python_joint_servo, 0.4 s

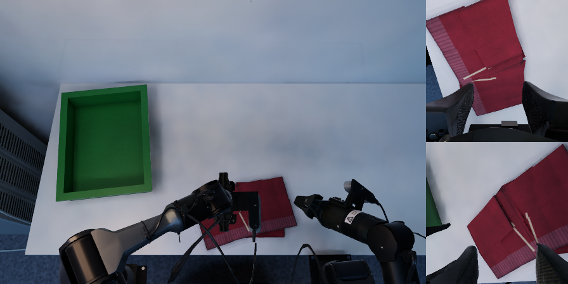R joints 4 40 -43 28 66 26, 158 -184 246, 43 47 -77, -27 -74 -61, 37. L joints -60 91 -68 3 56 30, 181 -1 158, 15 -17 -97, 99 -2 16, 55. Camera 7 42 1063, 36 -1 -93, -2 -100 0
right.servo_j([0.071, 0.693, -0.750, 0.482, 1.155, 0.456])
right.gripper.move(0.037)
left.servo_j([-1.048, 1.592, -1.181, 0.056, 0.974, 0.527])
left.gripper.move(0.055)

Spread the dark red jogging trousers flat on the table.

right.servo_j([0.600, 0.732, -0.804, 0.138, 1.153, 0.133])
right.gripper.move(0.036)
left.servo_j([-0.906, 1.483, -0.985, 0.007, 1.066, 0.721])
left.gripper.move(0.056)
